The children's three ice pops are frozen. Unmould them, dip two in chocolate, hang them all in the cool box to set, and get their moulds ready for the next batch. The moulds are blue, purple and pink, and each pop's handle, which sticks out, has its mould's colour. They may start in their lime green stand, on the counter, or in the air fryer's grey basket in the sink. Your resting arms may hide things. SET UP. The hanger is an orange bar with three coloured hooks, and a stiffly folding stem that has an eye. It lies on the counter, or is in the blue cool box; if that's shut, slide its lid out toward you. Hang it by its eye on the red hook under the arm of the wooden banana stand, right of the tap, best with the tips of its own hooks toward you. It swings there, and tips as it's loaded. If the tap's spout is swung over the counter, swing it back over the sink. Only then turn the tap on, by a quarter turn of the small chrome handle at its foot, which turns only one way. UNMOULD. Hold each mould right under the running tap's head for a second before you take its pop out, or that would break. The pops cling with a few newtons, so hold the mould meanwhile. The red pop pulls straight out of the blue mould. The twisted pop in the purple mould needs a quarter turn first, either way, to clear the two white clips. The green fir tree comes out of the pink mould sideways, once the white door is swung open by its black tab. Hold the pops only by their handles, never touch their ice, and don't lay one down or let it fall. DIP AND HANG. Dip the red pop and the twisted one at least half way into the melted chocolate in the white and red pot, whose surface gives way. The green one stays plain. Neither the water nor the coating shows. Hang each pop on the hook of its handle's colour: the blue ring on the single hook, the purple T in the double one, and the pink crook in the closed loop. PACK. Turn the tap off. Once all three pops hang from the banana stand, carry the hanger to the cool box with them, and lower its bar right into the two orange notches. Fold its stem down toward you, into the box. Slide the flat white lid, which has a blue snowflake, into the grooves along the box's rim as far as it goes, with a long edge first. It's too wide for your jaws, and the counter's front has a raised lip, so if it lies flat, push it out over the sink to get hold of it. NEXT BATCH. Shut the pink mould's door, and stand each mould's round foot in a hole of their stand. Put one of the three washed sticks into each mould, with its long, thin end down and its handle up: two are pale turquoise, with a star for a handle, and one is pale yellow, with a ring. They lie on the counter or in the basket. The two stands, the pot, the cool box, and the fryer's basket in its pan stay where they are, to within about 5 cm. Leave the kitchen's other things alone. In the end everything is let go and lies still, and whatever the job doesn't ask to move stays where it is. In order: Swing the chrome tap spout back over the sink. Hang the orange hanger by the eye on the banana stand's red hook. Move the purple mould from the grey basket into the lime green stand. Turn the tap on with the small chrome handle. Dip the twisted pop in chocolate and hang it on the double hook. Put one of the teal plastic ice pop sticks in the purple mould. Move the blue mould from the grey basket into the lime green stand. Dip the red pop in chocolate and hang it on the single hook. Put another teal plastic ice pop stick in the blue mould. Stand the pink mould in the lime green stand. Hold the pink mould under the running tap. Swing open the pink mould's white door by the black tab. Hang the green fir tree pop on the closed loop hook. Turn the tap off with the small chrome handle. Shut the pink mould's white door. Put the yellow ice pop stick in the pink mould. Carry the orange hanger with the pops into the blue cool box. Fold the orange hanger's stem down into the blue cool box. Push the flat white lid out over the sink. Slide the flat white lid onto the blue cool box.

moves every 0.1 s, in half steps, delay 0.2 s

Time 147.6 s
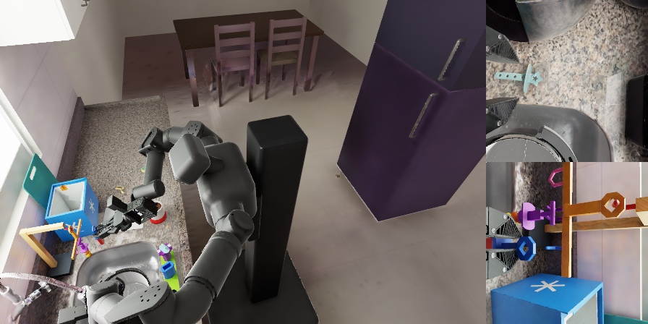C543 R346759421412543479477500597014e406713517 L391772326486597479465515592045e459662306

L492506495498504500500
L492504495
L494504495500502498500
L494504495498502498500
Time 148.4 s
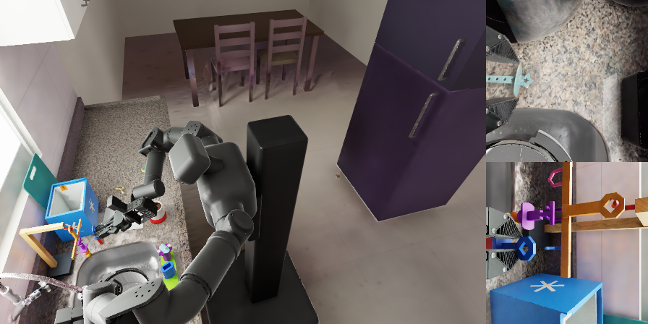C543 R345758421412543479476500597014e407714517 L388773324485596476469519593045e456662307

L494504495500502500500
L494504497
L494504497498502500500
L494504497
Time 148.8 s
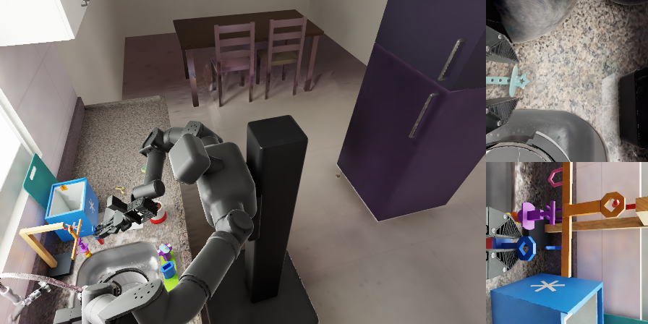C543 R345759421412543479477500597014e407715517 L387774323485596475470519593045e455663307

L494504495
L496502496
hold
hold
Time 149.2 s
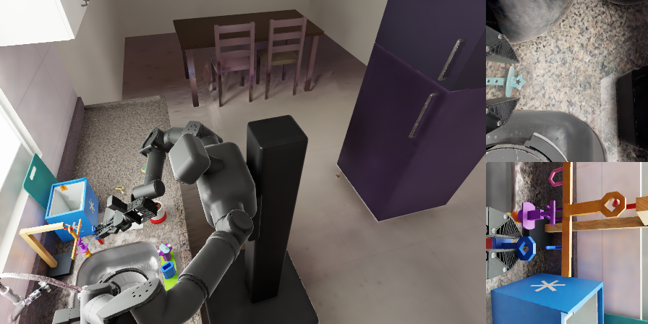C543 R345759421412543479477500597014e407715517 L386775323485596475471520593045e454663308

hold
R479498494
R463498490500502502490
R462494494
R472498495
R472498497
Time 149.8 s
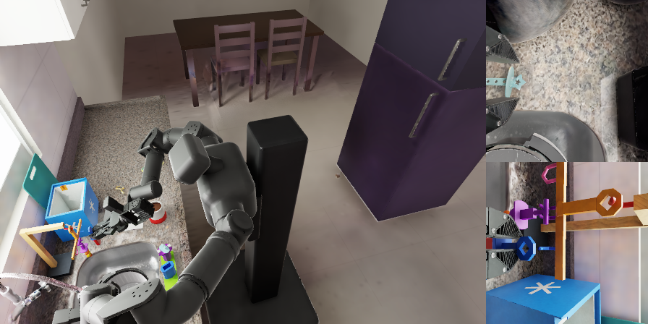C543 R341758420412543479477500597014e406715515 L386775322485596475471520593045e454663308

R476498497
R480500498
R484504498
R484506498
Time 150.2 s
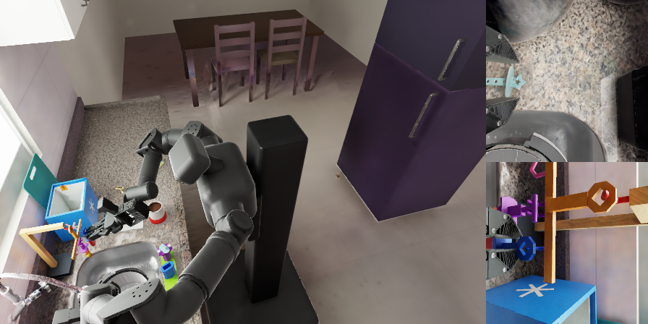C543 R337758419412543479477500597014e405714514 L386775322485596475471520593045e454663308

R488504499e504510496
R494506499e506512497
R498514502
R500512502500500498532
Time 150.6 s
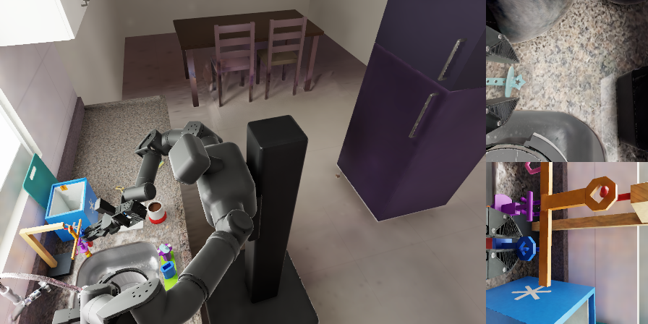C543 R334759418412542479477500597014e405715513 L386775322485596475471520593045e454663308

R500506502500500498532
R500502502500502500527
R498500504500502500510
hold
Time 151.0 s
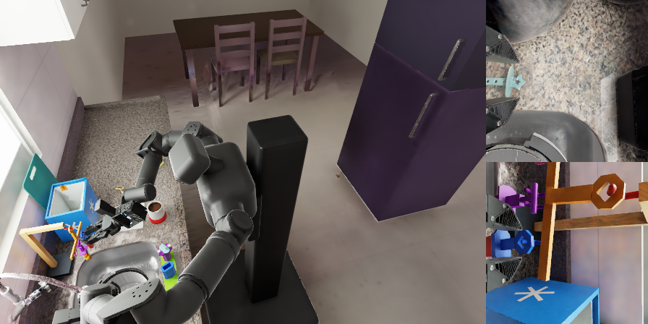C543 R334761418412543479477500597035e406716513 L385775322485596475471520593045e454663308

hold
hold
hold
hold
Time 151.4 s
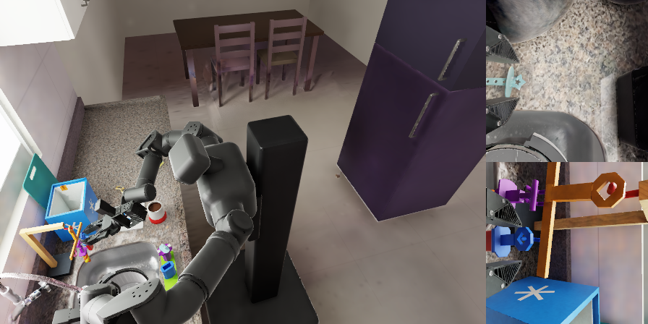C543 R334761418412543480477500597044e406716513 L385775322485596475471520593045e454663308

hold
hold
hold
hold
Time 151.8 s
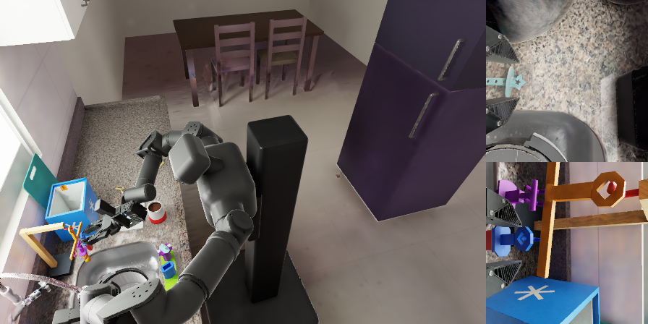C543 R334761418412543480478500597044e406716513 L386775322485596475471520593045e454663308

hold
hold
hold
hold
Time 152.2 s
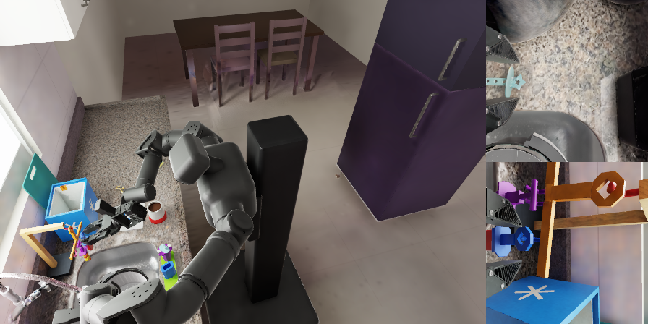C543 R334761418412543480478500597044e406716513 L386775322485596475471520593045e454663308

hold
hold
hold
hold
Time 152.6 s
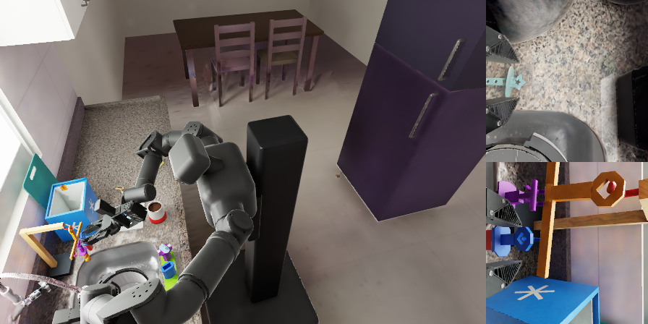C543 R334761418412543480478500597044e406716513 L386775322485596475471520593045e454663308

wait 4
L498510498500502500500
L496518498
L498522496
L498520496
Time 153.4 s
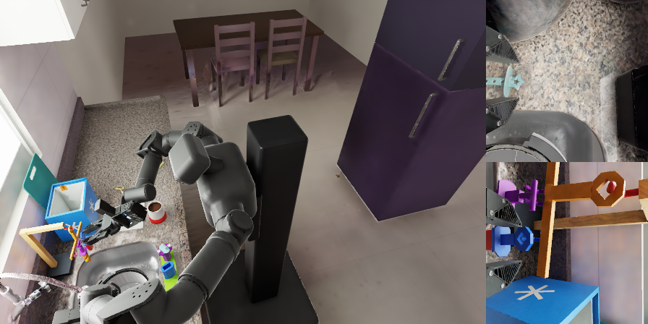C543 R334761418412543480478500597044e405716513 L385776322485596475471520594045e454664308

L498518496
L498516498498502500500
L498514498
L498512498
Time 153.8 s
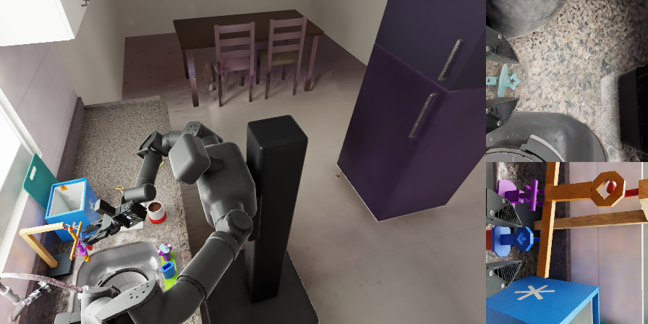C543 R334761418412543480478500597044e405716513 L385779322485596475471520594045e453665308

L498508496
L498508498
L498510498
L500510498
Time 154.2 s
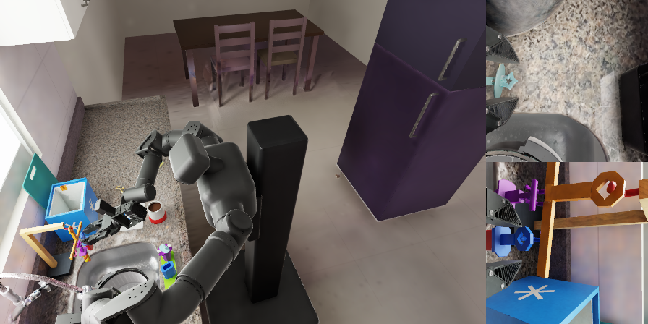C543 R334761418412543480478500597044e405716513 L384781321484595475472520594045e452666309

L500508496
L500508498
L498508498
L498508498
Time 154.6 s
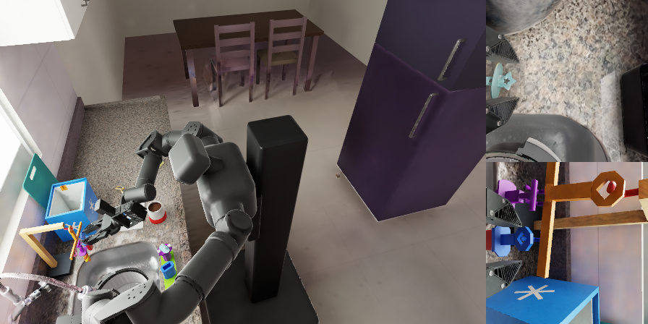C543 R334761418412543480478500597044e405716513 L384783321484595475472520594045e451667309

L498508498
L500508498
L500508498
L498508498
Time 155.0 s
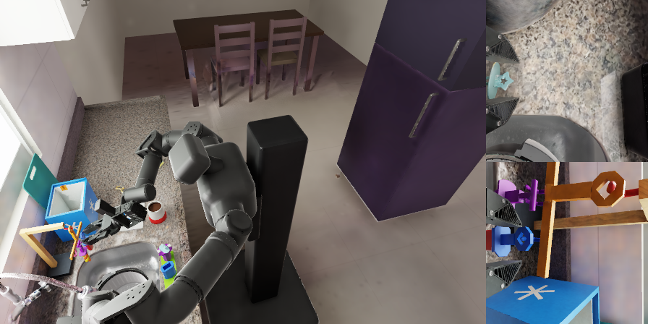C543 R334761418412543480478500597044e405716513 L384784320484595475472520594045e450668309

L498506498
L498506498
L500506498
L500506498500500500460
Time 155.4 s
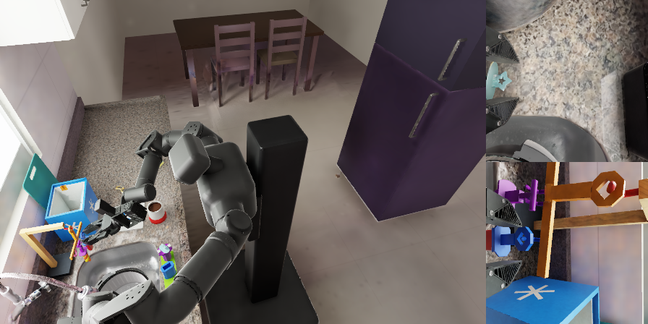C543 R334761418412543480478500597044e405716513 L384785320484595475472520594045e450669309

L502506500500500500460
L504506496498500500465
L506504497498500500478
L506504499500500498478
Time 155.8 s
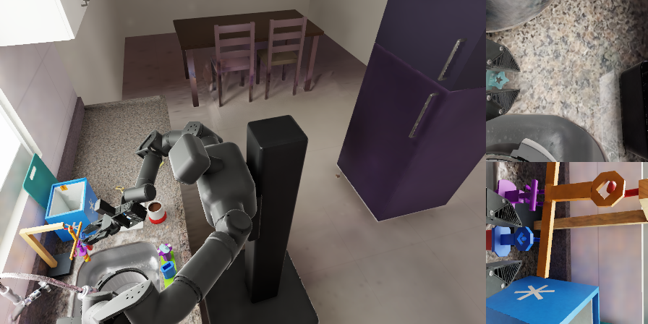C543 R334761418412543480478500597044e405716513 L383786320484595475472520594023e450669309

L506504499500500498478
L506504499
L506504499
L506504499
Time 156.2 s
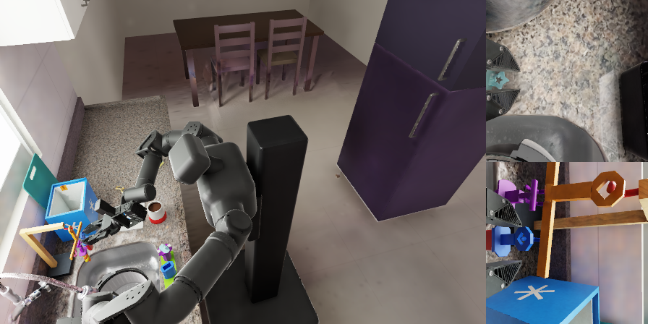C543 R334761418412543480478500597044e405716513 L383786320483595475472520594023e450669309

L506504499
L506504499
L506504499
L506504499
L506504499
R512500501 L508494501
R524500505500498500500 L510484503
R532502505 L507476507500502500490
R533504508 L503472508
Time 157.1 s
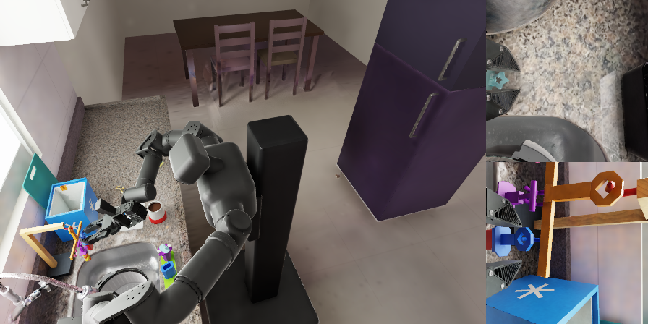C543 R335760419412543480478500598044e406716513 L384785320484595475472520594023e451668309

R534504506 L505472509502502502490
R534504506502496500500 L503472508
R533504508 L503472506
R531504507 L503472508
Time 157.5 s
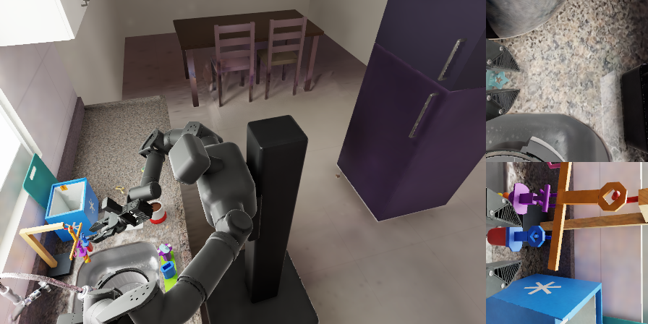C543 R341760420412542479477500597044e408716516 L385780321484595475473520594023e453666308

R528502503500492498486e520504522 L504474515503504506490
R526498503500484498486e521494532 L506474521507508511490
R521496506498484500489 L510476523507508511490
R520496504500484500500 L510476521505508511490
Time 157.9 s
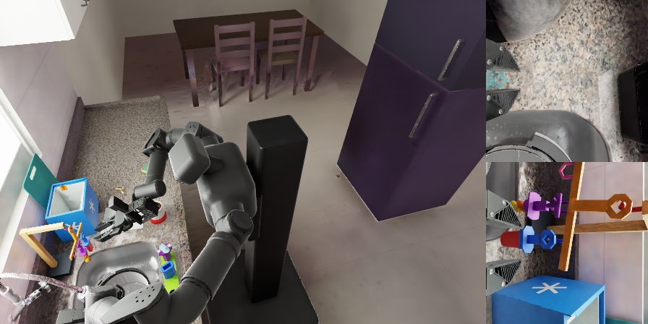C543 R347760421413543475472499596038e410716519 L387776323481595477474518595023e457664306

R522498502500484500500 L510478521507508511490
R514498501500490500500 L507486513505504507490
R514498503500490500500 L507486513503504506490
R518498500500486500500 L508482519505508509490
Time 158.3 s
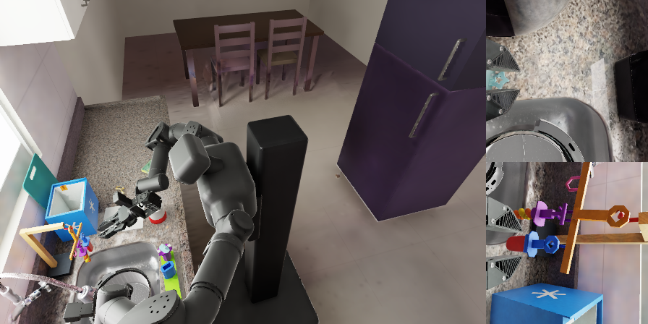C543 R350759422416542466462500593030e413712526 L389772327473595482478512597023e465664302

R516498504502486500500 L512480523507508511490
R516496502502484500500 L512478521507508511490
R516494502500484500500 L512480523507508511490
R514498501500488500500 L506484517505506509490
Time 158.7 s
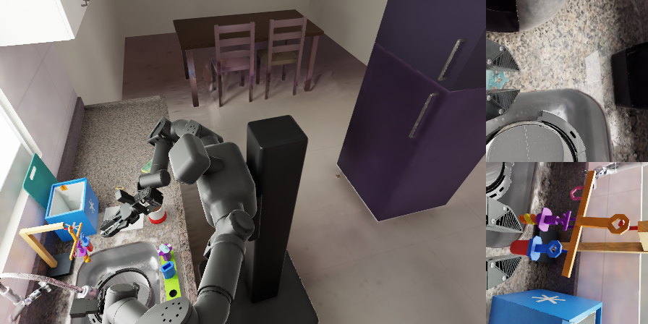C543 R352758422419543460455500590030e415710529 L390769329467594486482508598023e471665300

R514498501500488500500 L508484519505508509490
R516498500500486500500 L510482519507508511490
R516496504502486500500 L512480523509508511490
R518496502502484498500 L512480523507508511490
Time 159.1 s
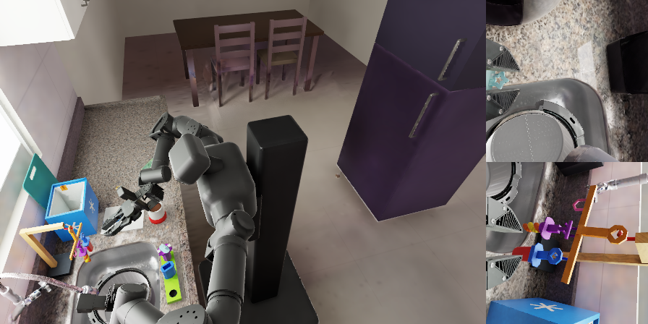C543 R355757422423542452447500585030e417706534 L392766333461592492486503599023e478667298

R516494502500484500500 L512478523507510511490
R510496503500490500500 L508484517505508509490
R512498503500490500500 L506484515505506509490
R518498500500486500500 L510482521505508511490
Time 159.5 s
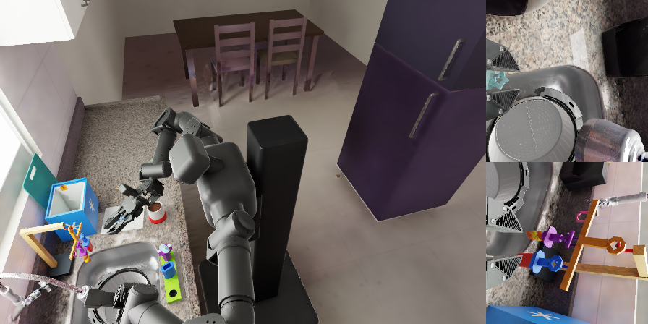C543 R358756423429543444437499578030e420701538 L395762338453588500493497600023e489672296

R518498504500484500500 L512480523507508511490
R518496502500484500500 L511478525507508511490
R514496503500486500500 L510478523507508513490
R512496501500488500500 L506482517505506509490
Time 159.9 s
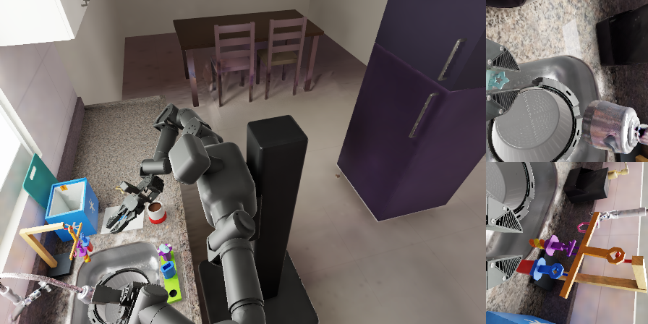C543 R361755423435542437430500571030e423697541 L397759341447585506499493600023e496678295

R512496503502488500500 L506484517505506509490
R516496502500486500500 L508480521507508513490
R516494502500484500500 L512480523507510513490
R516496504500484500500 L510478523507510513490
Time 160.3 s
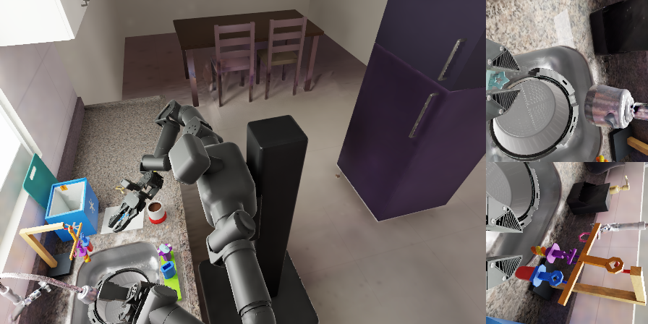C543 R363754424442543431424500564030e426694543 L399756345442581512504489599023e504684296

R513496505502484500500 L510476523507508513490
R508498505502492500500 L506484515503504508490
R508496503500492500500 L506486517503506510490
R514496499500486500500 L508484521505508513490
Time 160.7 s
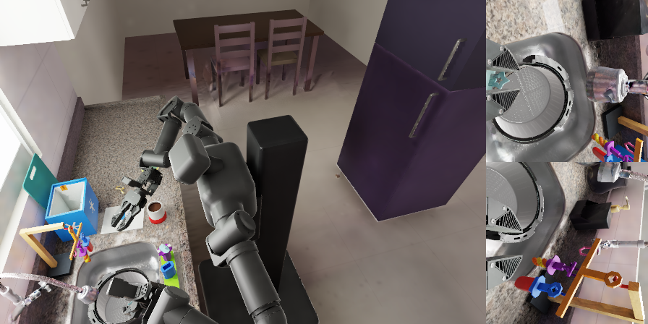C543 R367754424449543425417500556030e428691545 L402753349437576518511485598023e512692299

R514494503500484502500 L514482524507508513490
R513494505500484502500 L514482524507508513490
R513496505500484500500 L512484523507508513490
R514494503500484500500 L514486524505508513490
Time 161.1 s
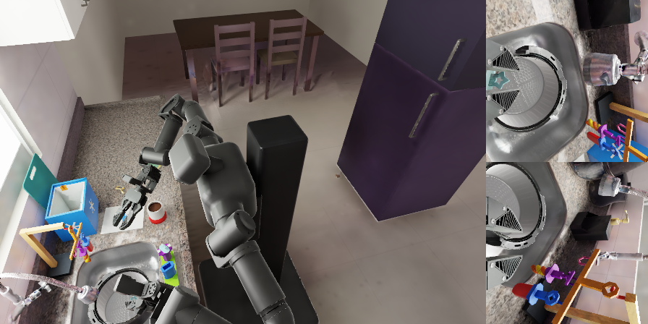C543 R369752424457542420412500547030e430689546 L404750353432569525518483597023e520699303

R514492503500484500500 L516486524504508515490
R514494503500484500500 L515486526506508515490
R514494503500484502500 L515486526507508513490
R514494503502484502500 L512488521505508511490
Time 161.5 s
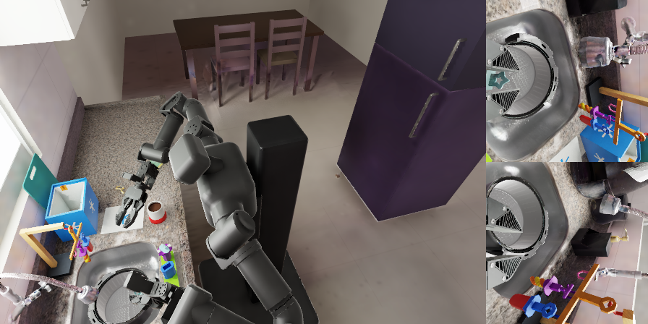C543 R372751425466542416407500538030e432687547 L406748357428562531524481595023e528706309

R514496503502484500500 L512488521505508513490
R514494503500484500500 L514490524504506515490
R513494505500484500500 L517490528506506515490
R515494506500482500500 L517490530506508515490
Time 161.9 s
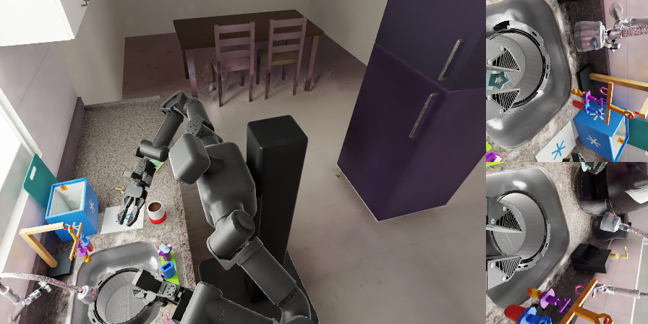C543 R376750425477543412403500525030e433686548 L409745362424553538533481593023e536711317

R512494503500486502500 L514494524505506511490
R512496503500486502500 L515496526505506511490
R516494502500482500500 L515494528504508515490
R516494504500482500500 L519496530506508515490
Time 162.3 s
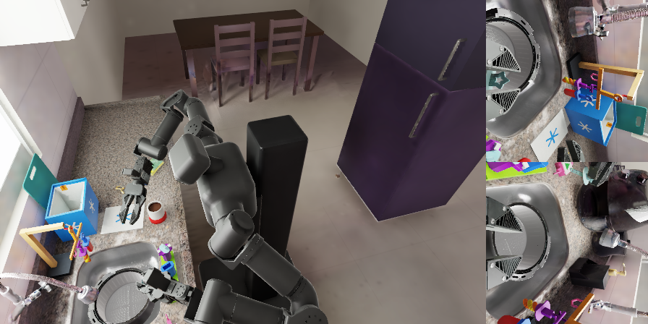C543 R379749426488542410401500514030e433685548 L411743366421544543539482590023e544712326

R516492502500482500500 L519496528506508515490e528478523
R512496501500486500500 L514500522505506511490e517478510
R504498500500494502500 L516504522505506509490
L516500524505506513490
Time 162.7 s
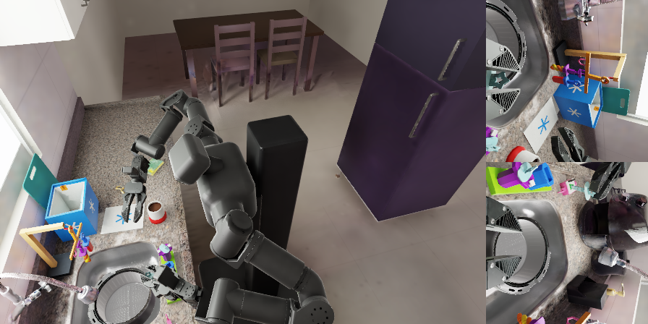C543 R383748427499542409400500501030e433685548 L414742371419533548546484587023e550710332

L518500524506506515490
L517500526506506515490
L512502519505504511490e504494502
L510502517505504509490e500494496
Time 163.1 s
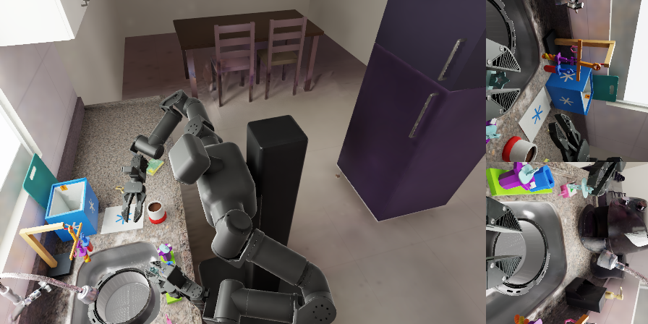C543 R383748427500542409400500500030e432685548 L417741376419523553552487585023e553709336

L512502519503506510490
L514500520503506510490
L510500517503506510490
L508500515503504510490
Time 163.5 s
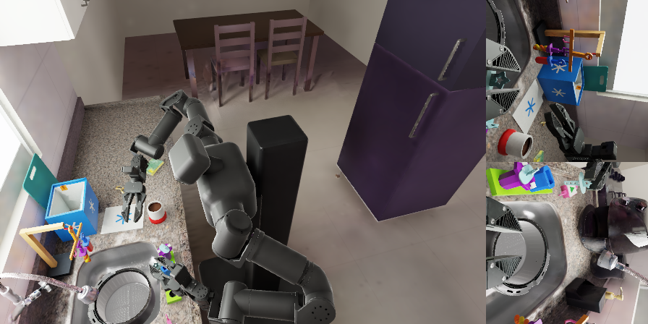C543 R383748427500542409400499500030e432685548 L419741380419516556555489583023e554708337

L507500513503504510490
L505498511503504506490
L505498509501502506490
L505496511501502508490
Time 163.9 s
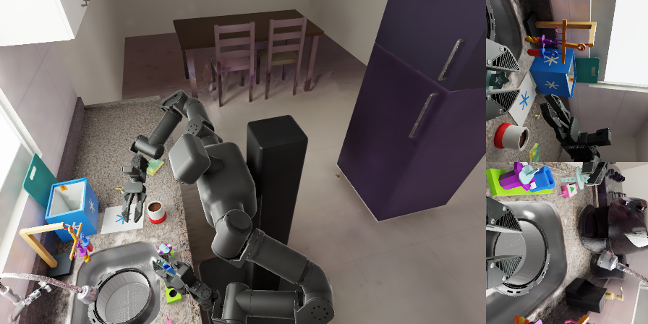C543 R383748427500542409400500500030e432685548 L422740383420509560559491580023e554710339

L505500509503502506490
L503500508501502506490
L503500506502502504490
L503498506502502504490e496504496
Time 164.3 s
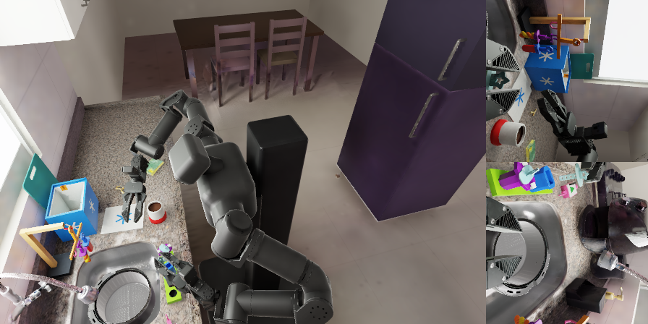C543 R383748427500542409400500500030e432685548 L423740385421504561561493579023e554711340

L503498506502502504490
L503498506500502504490
L503498506500502504490
L501498506501502506490
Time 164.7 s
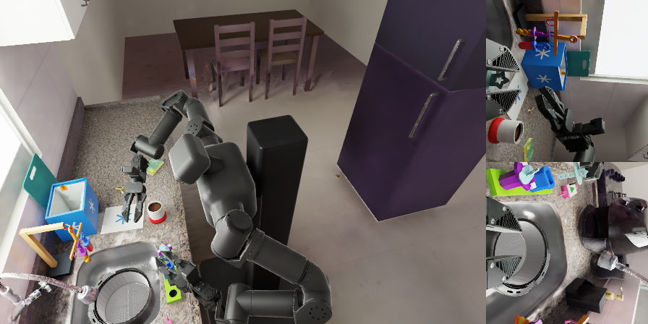C543 R383748427500542409400500500030e432685548 L424740386421502562562494578023e554712341

L501500506
L502500504502502504490
L504498504
L502500504502502504490
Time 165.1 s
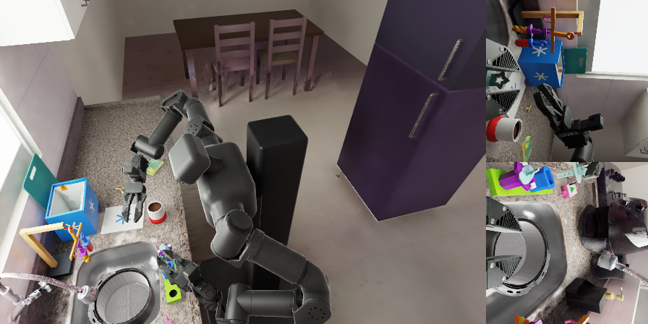C543 R383748427500542409400500500030e432685548 L425740388422499563563495578023e554713341

L503498506501502506490
L501500506
hold
hold
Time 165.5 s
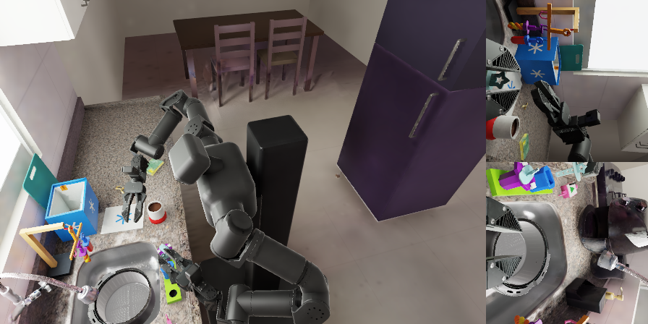C543 R383748427500542409400500500030e432685548 L425740389423496564564497577023e553714342

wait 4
L498508502500506500490
L496518504498510498490
L496522502498506498490
L498520500
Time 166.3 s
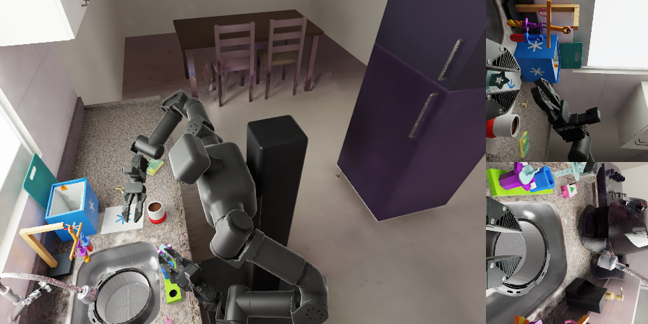C543 R383748427500542409400500500030e432685548 L425741389425496566566497575023e553716342

L500522500
L500524500
L500522500
L500520500
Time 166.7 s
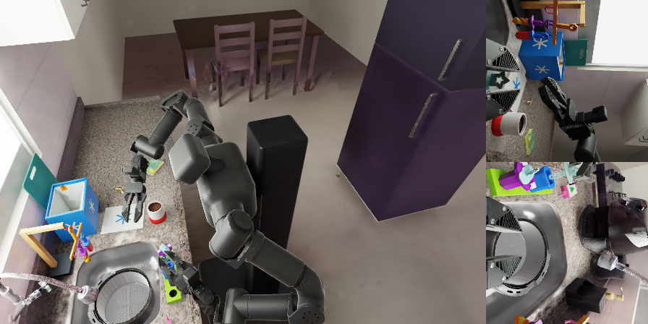C543 R383748427500542409400500500030e432685548 L425744389426497567567497574023e551718340

L500518500
L502516500
L502514500
L500514500
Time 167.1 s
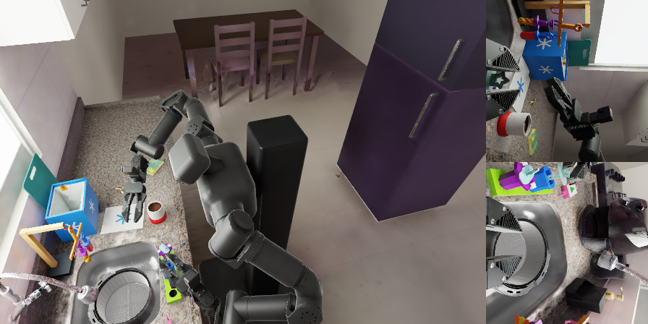C543 R383748427500542409400500500030e432685548 L425749389426497567567497574023e550720342

L500514500
L500512500
L500508500
L500506500
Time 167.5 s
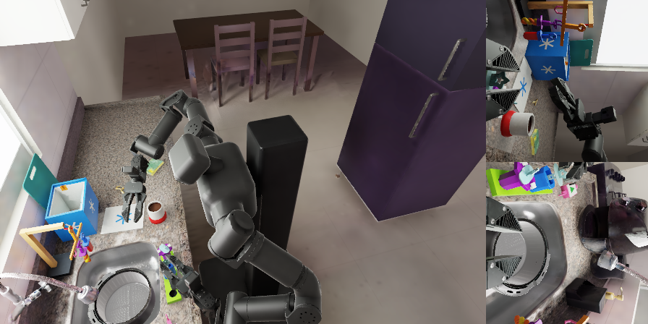C543 R383748427500542409400500500030e432685548 L425752389426497567567497574023e549722342

L500508502
L500508502
L500506500
L500506500
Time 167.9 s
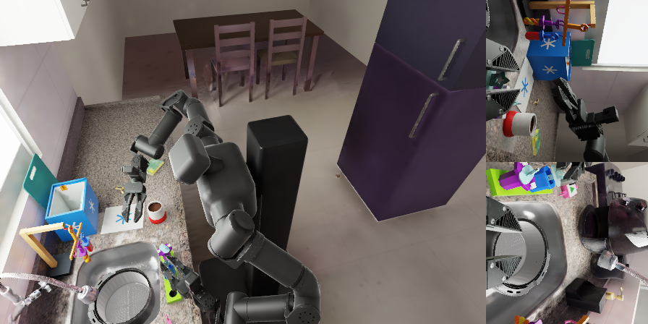C543 R383748427500542409400500500030e432685548 L425753389426497567567497574023e549723343

L502508500
L502508500
L500506500
L500506500
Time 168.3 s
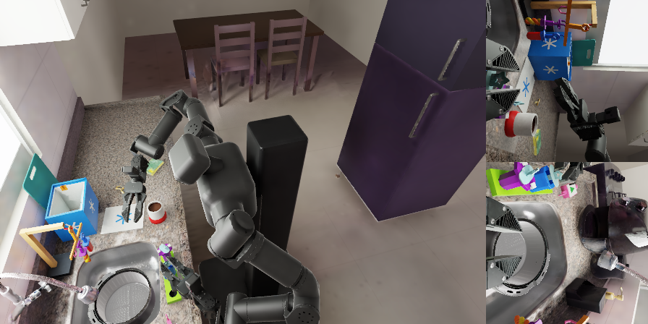C543 R383748427500542409400500500030e432685548 L425755389426497567567497574023e548723343

L500506500
L500508500
L500506502
L500506502
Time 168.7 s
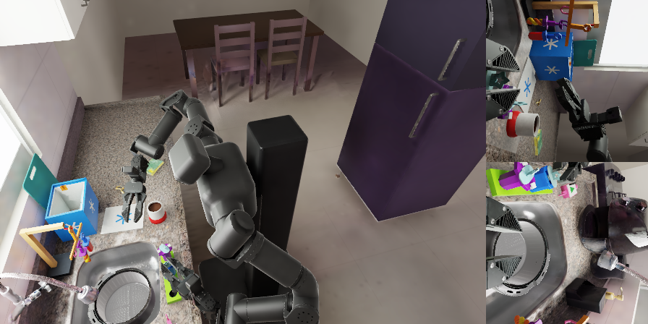C543 R383748427500542409400500500030e432685548 L425756389426497567567497574023e548724344

L500502500500500500522
L500500500500500500522e497498492
L502500500500500500519
L502500500500502500508
